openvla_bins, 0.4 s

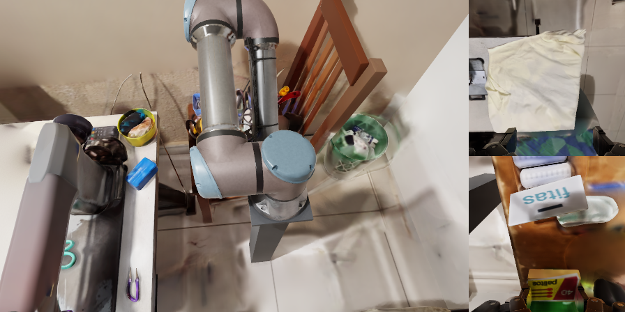R 106 16 1148, 54 35 76, -12 -86 49, 53. L -197 474 139, -45 49 75, 8 86 -51, 87. Camera 765, -1 -49 -87

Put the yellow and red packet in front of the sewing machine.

127 117 112 128 128 128 156 128 128 128 128 128 128 253
